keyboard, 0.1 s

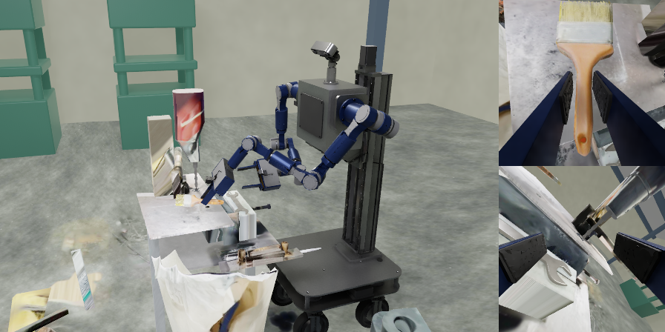R -33 777 1956, -95 4 -30, -24 -73 65, 86. L -183 750 1651, -59 80 6, -13 -16 98, 24. Camera 993, 0 34 94, 100 0 0

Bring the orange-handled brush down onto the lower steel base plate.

L> d7 w14 i2 q1 j1 x24
